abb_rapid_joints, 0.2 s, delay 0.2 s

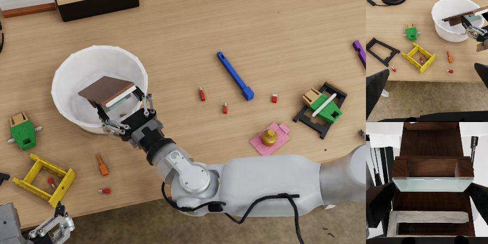R joints 20 75 -84 82 -92 -25 -42, 711 111 146, 91 41 -3, -41 91 0, 82. L joints 12 -10 -13 -138 -161 34 -87, 429 269 308, 73 -1 -68, 5 -100 6, 101. Camera 181 80 1010, 44 -11 -89, -24 -97 0
T_ROB_R: MoveAbsJ [20.3,75.0,-84.4,82.1,-91.6,-24.9,-41.7], vmax, fine, tool0;
T_ROB_R: g_MoveTo 81.9;
T_ROB_L: MoveAbsJ [11.6,-9.8,-13.1,-138.4,-160.6,34.2,-86.9], vmax, fine, tool0;
T_ROB_L: g_MoveTo 101.4;

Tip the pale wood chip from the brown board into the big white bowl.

T_ROB_R: MoveAbsJ [17.3,74.6,-82.6,81.1,-95.4,-26.0,-42.3], vmax, fine, tool0;
T_ROB_R: g_MoveTo 41.5;
